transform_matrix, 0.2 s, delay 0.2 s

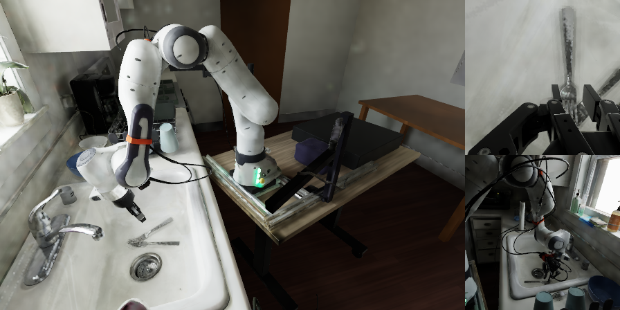R 459 -98 -90, -30 -6 -95, -19 98 0, 30. Camera 541 676 605, -48 -71 -51, -83 56 0
matrix: -0.933 -0.194 -0.303 0.459 -0.184 0.981 -0.062 -0.098 0.309 -0.002 -0.951 -0.090; gripper: 0.030

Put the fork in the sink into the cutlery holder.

matrix: -0.931 -0.203 -0.302 0.462 -0.191 0.979 -0.067 -0.100 0.309 -0.004 -0.951 -0.094
